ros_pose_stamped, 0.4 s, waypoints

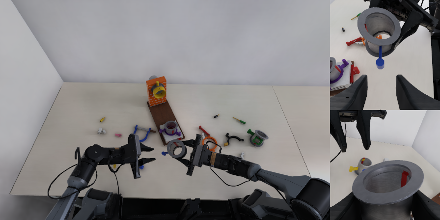R 180 -1 213, 32 93 -19, 93 -27 24, 56. L 150 105 234, 26 -80 -54, -97 -23 -12, 33. Camera -117 41 929, 57 2 -82, 3 -100 0
right_pose: {position: {x: 0.1798, y: -0.0007, z: 0.2133}, orientation: {x: -0.569, y: -0.522, z: -0.560, w: 0.302}}
right_gripper: {position: 0.0557}
left_pose: {position: {x: 0.1496, y: 0.1051, z: 0.2336}, orientation: {x: 0.669, y: -0.568, z: 0.408, w: 0.253}}
left_gripper: {position: 0.0326}

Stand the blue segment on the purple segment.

right_pose: {position: {x: 0.1741, y: -0.0004, z: 0.2136}, orientation: {x: -0.559, y: -0.527, z: -0.561, w: 0.308}}
right_gripper: {position: 0.0446}
left_pose: {position: {x: 0.1520, y: 0.0834, z: 0.2201}, orientation: {x: 0.671, y: -0.563, z: 0.409, w: 0.256}}
left_gripper: {position: 0.0331}
